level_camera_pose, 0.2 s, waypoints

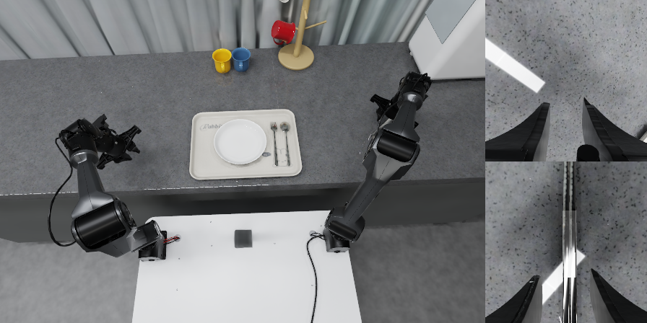R 487 799 564, 10 98 14, 68 3 -73, 35. L -370 758 424, 16 95 26, 72 -29 63, 29. Camera 840, -2 89 46, 100 2 0
R622700391510598514568503427035 L408689356516595526572471563029

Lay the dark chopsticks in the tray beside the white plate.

R622706390508599509569501427035 L407689356516595526572471563030
